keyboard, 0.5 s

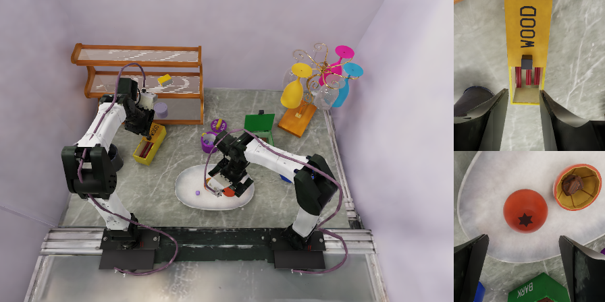R 62 892 358, -23 94 -26, -79 -2 62, 85. L -289 840 541, 11 93 36, 95 0 -30, 36. Camera 976, 4 87 48, 100 -5 0

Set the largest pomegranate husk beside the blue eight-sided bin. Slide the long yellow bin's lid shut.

R> a6 f31 w6 i3 e1 l1 L> d5 f28 w17 i2
